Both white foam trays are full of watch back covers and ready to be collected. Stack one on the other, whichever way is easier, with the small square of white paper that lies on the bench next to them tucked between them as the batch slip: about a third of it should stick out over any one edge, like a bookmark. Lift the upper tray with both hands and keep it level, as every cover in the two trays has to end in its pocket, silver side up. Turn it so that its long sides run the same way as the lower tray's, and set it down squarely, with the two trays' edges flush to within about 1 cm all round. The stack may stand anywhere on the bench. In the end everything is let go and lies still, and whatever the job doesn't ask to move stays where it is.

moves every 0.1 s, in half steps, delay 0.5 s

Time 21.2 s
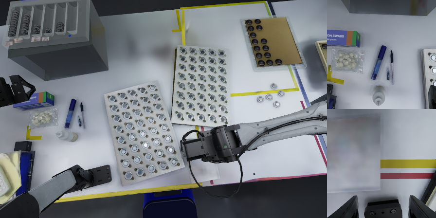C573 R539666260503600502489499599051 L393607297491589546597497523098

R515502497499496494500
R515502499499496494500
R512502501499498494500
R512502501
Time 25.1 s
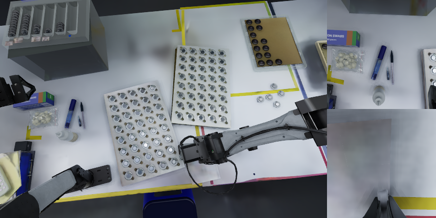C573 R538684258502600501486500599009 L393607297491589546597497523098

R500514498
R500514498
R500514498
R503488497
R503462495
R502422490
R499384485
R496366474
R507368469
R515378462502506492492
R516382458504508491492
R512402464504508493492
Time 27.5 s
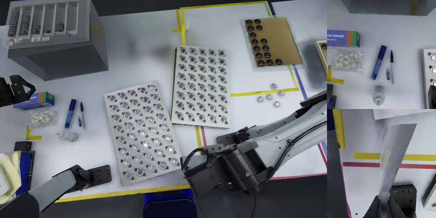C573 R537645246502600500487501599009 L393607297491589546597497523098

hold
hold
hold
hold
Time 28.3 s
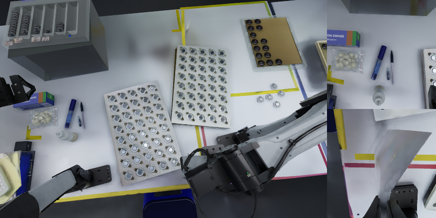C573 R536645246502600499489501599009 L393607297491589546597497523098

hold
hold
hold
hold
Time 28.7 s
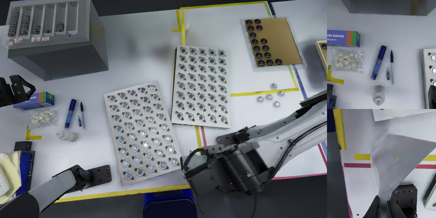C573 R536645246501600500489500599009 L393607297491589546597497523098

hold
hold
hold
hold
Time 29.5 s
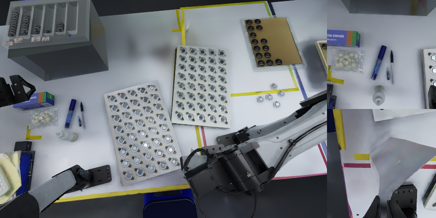C573 R536645246501600500489500599009 L393607297491589546597497523098

hold
hold
hold
hold
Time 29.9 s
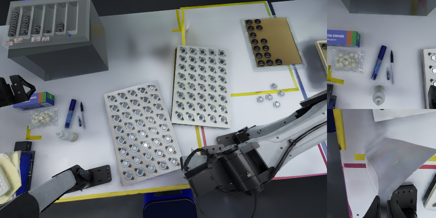C573 R536645246501600500489500599009 L393607297491589546597497523098

hold
hold
hold
hold
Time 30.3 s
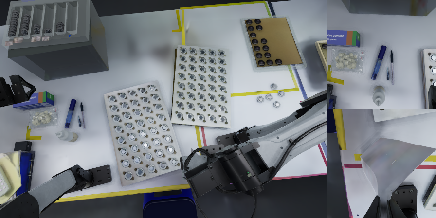C573 R536645246501600500489500599009 L393607297491589546597497523098

hold
hold
R479500491500496500492
R459500482
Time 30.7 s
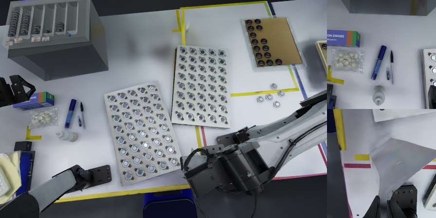C573 R536645246501600500489500599009 L393607297491589546597497523098

R428502467500492500492
R408510461500488498492
R399512456500486498492
R397512458500486498492
R397510458500486498492
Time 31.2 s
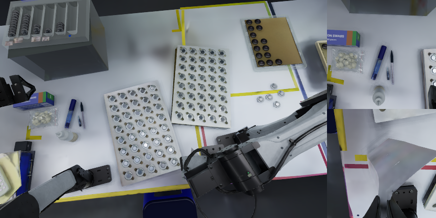C573 R535644245500600499488501599009 L393607297491589546597497523098

R398510460501486496492
R402514463503486495492
R407516466504486493492
R416532475504490491492
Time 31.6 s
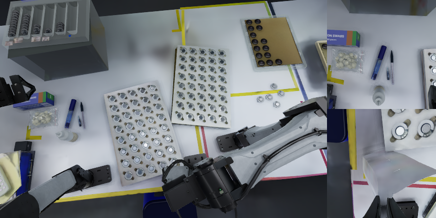C573 R521644238500600499483501599009 L393607297491589546597497523098

R422548480505494489492
R451578509507498489492
R474600533507498489492
R485602566504500491492
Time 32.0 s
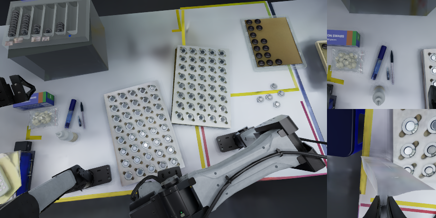C573 R502644229497600498477502597009 L393607297491589546597497523098

R475594583
R465576592
R462566594
R466562593499494504492
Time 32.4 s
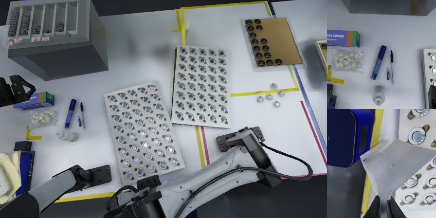C573 R490650225498600498474501596009 L393607297491589546597497523098

R468564593500492502492
R476556577500492500492
R482552560500492498492
R494546534501492494492
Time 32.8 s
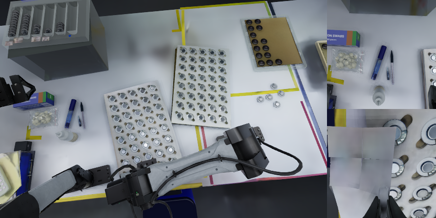C573 R487664238503600500476500597009 L393607297491589546597497523098

R506542518500494492492
R512536509500496490492
R515532507500498490492
R515532506500498490492
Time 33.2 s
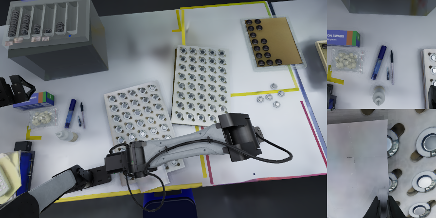C573 R482669252498600499477500597009 L393607297491589546597497523098

R515532506500498490492
R513528505500498492492
R509518504499500494492
R503506503
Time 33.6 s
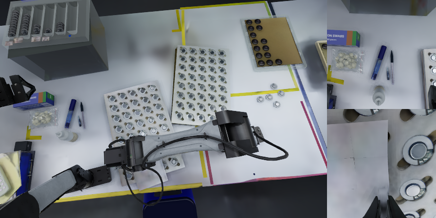C573 R480670254497600500474500597009 L393607297491589546597497523098

hold
hold
hold
hold
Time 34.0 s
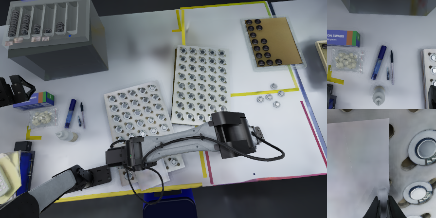C573 R482674254501600500473500596009 L393607297491589546597497523098

hold
R500498500500500500522
R500498500500500500522
R500500500500500500517
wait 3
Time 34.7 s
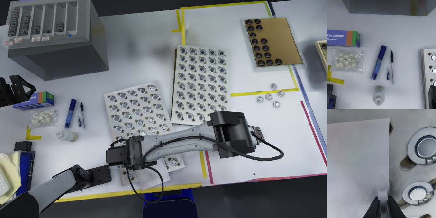C573 R482674255501600500473500596010 L393607297491589546597497523098

hold
hold
hold
hold
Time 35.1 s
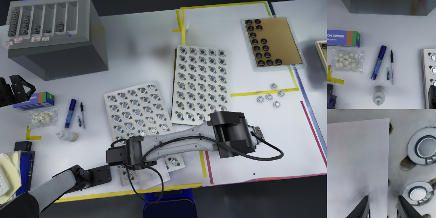C573 R482674255501600500473500596029 L393607297491589546597497523098

R498470500500502502505 L524510510500512498493
R498442500499504504505 L549522519502522498493
R528412521498508510512 L590540537505542495484
R556392543499512514510 L620548550510556494487
R599404572498516516514 L634548559514564493480
R616426586498516518510 L637548564516566491487
R623462590500512518515 L636546568518566492481
R613482587499510520510 L638546570518566492487
R606486586499506522514 L641548573517568489480
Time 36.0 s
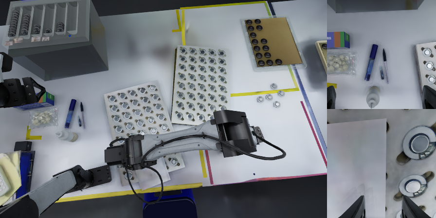C573 R483670256500600500475500597040 L402612299499589545599496511083

R601484587499506524510 L641554573515568489487
R601484587501504525514 L644554570515568489481
R604488585501502525510 L647554566515570487487
R606490584501498523514 L647552564515572487480
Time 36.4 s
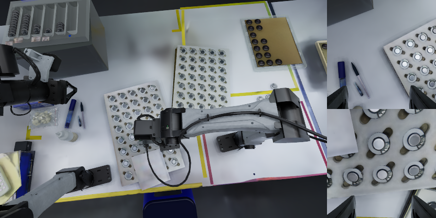C573 R504660271495600500486500599058 L424621306518588545597493476058

R606492582501496521510 L647552564515572487487
R607492578502492519514 L649542565518572486483
R611496572500490518510 L651534565520574484490
R611500570500486518507 L652534561520574482495
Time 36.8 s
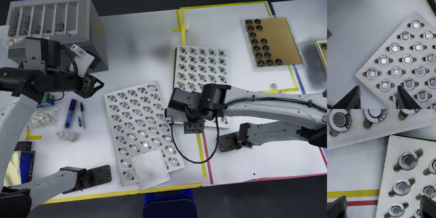C573 R524659287487599500497500600076 L445631316536585538583490444034

R610504568500484518500 L651538557518574484500
R604514567499482520500 L649548550514576483500
R598514576503482521500 L646554544512576484500
R590526582509484523500 L625576527507574487500
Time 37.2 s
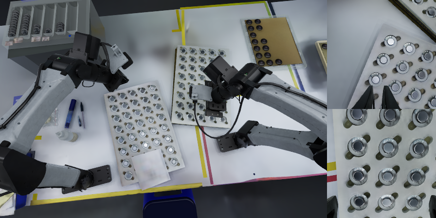C573 R544658305477597503509499600094 L467643325550583524558489419008

R588542584512486521500 L608596510503570488500
R566542570513486515500 L564596488497550493500
R546532558514484509500 L531584474493532494500
R517506541517486506500 L507546469491518496500
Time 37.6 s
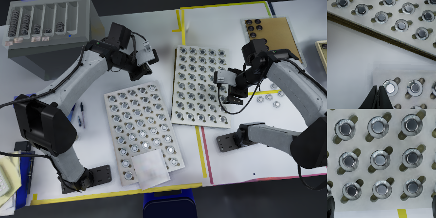C573 R566661318471596500516504599098 L490651337561579511526494404003

R502494525514490503500 L507518479495510493500
R495488513509494504500 L508512483495508493500
R496488509507496504500 L507512485493506494500
R494488507505498503500 L507502487495506495500
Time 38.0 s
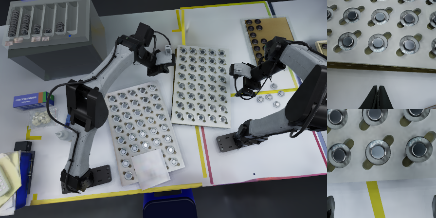C573 R582670329463593499516508598098 L505666343564576497497498400003

R494488507 L509502490495504495500
R494490507 L507502489495504495500
R497490505 L504504491495502497500
R498492502 L504506493
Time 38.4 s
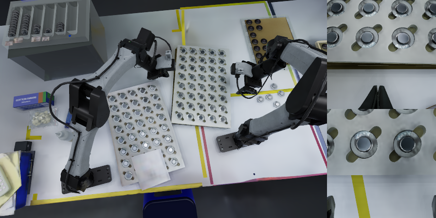C573 R584671332463593501511503599098 L505670341564577493493497400003

R498494500 L501508494
R498496498 L499508496
R498498498 L498508498
L498508498
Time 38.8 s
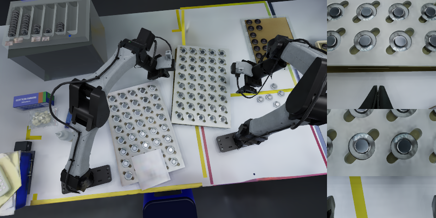C573 R583671333462592502510502599098 L506669341566575492491497400003

L500504498
hold
hold
hold
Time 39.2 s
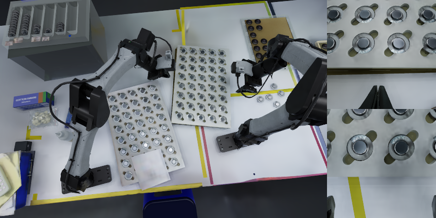C573 R583670333462592503510501599098 L506669340566574491491496401003

L494492474500498508500
L485488447501494515500
L471476403500488527500
L469442386509482531500
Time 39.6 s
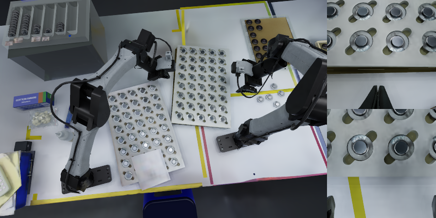C573 R583670333462592503510501599098 L506670340566574490491495401003

L467424386517480535500
L466432390521476535500
L457462390518472539500
L449488384511470543500
L447494383510468545500
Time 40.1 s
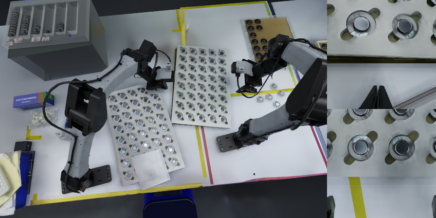C573 R583670333462592503510501599098 L502675325557580483493484402003

L447492383511468543500
L440490376510468545500
L437490373508466545500
L435492372508464547500
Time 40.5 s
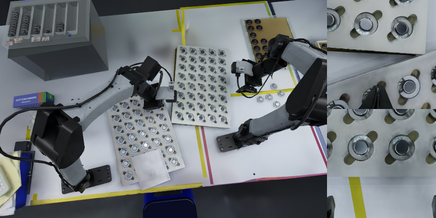C573 R583670333462592503510501599098 L498667301542590488500487401003

L433494372508464547500
L432510376508468537500
L431522380510472527500
L443538427511474517500
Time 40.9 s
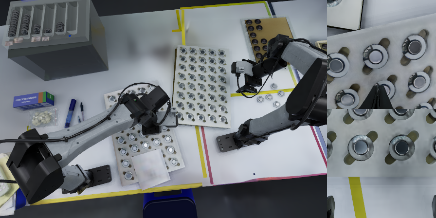C573 R583670333462592503510501599098 L493667277522597492510489401003

L468542476511478507500
L491536512513480499500
L501528521511486496500
L501520521511492496500
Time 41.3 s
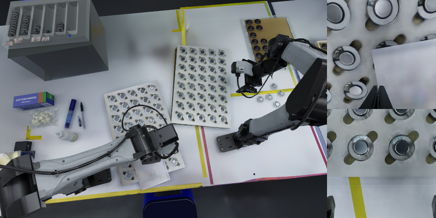C573 R583670333462592503510501599098 L487668253503600493518493402003

L497514520511494498500
L494512517510494500500
L494510517510496500500
L494510519510496500500
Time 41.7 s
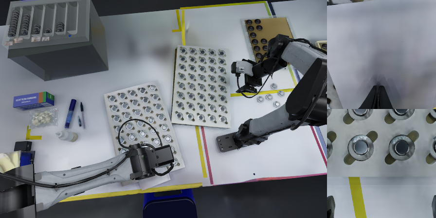C573 R583670333462592503510501599098 L481674244497600493525494403003

L494510519510496500500
L494510519510496500500
L494510517510496500500
L494510517510496500500
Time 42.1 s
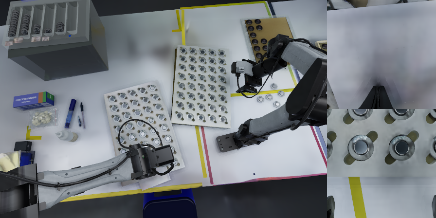C573 R583670333462592503510501599098 L482675244498600493526494404003

L494510519510496500500
L498506508510496500500
L501504496510496500500
L504504491510496500500
L506504485508496500500
L507504479
L508504475
L504504481
L503504488
L501504494
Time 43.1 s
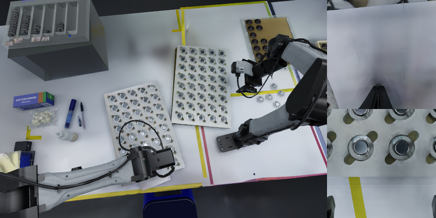C573 R583670333462592503510501599098 L482675244497600497527498404003

L501504496
L501504496
L501504496
L501504496
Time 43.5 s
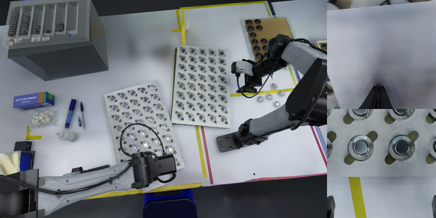C573 R583670333462592503510501599098 L483675241497600499527500404003

L500504498
L498504500
L498504500
hold
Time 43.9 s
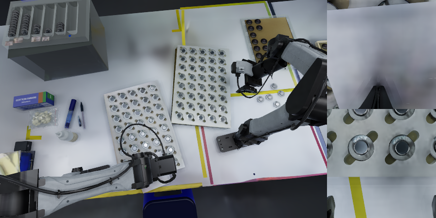C573 R583670333462592503510501599098 L483675241497600499528500404003

hold
hold
L500474500499502494500
L500446500501504488500
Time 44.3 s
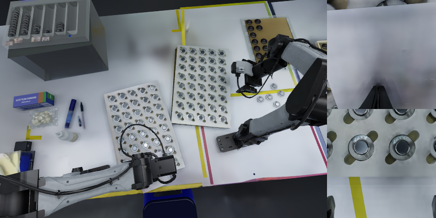C573 R583670333462592503510501599098 L483675240497600499528499404003

L507414532501510478500
L517390571507514471500
L526404621508516467500
L528430646510520467500
L526462656511526472500
L536478656511530470500
L546482658512534466500
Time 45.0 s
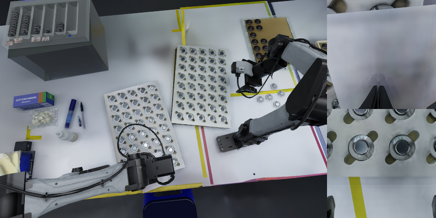C573 R583670333462592503510501599098 L484670241504600496527495404003

L551478661513532462500
L553474662516532458500
L553472662516532458500
L551474661516530458500
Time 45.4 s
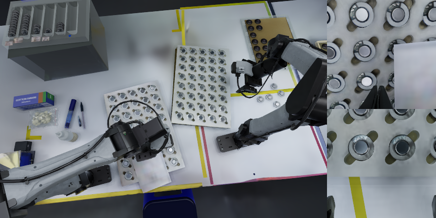C573 R583670333462592503510501599098 L487662263520598496525491404003

L549476661516528458500
L546482658515528460500
L542486655513526460500
L538506648511526461500
